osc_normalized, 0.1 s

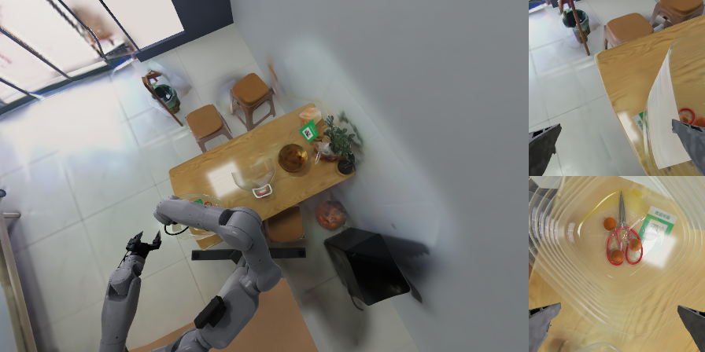R 419 -132 353, 0 0 -100, 100 3 0, 82. L 496 88 335, 51 -45 -73, -68 -73 -3, 81. Camera 157 -367 1402, 12 -13 -98, -73 -68 0

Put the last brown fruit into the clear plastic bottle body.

done
